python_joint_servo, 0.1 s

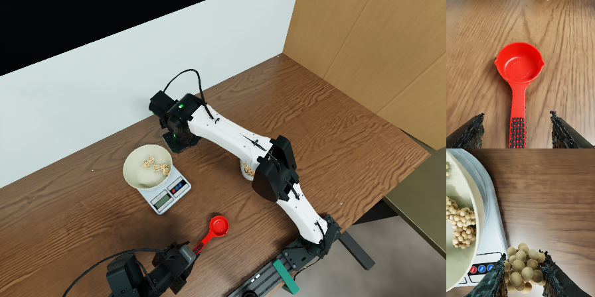R joints 23 137 134 -72 -3 19, 485 -52 143, 22 15 -96, 5 -99 -14, 22. L joints -12 63 24 -22 50 53, 189 81 116, 16 -81 -57, -98 -21 2, 37. Camera 138 9 771, 37 -25 -89, -55 -83 1
right.servo_j([0.394, 2.398, 2.337, -1.255, -0.055, 0.338])
right.gripper.move(0.022)
left.servo_j([-0.206, 1.100, 0.423, -0.389, 0.873, 0.928])
left.gripper.move(0.037)

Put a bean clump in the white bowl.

right.servo_j([0.463, 2.428, 2.426, -1.216, -0.045, 0.434])
right.gripper.move(0.014)
left.gripper.move(0.038)
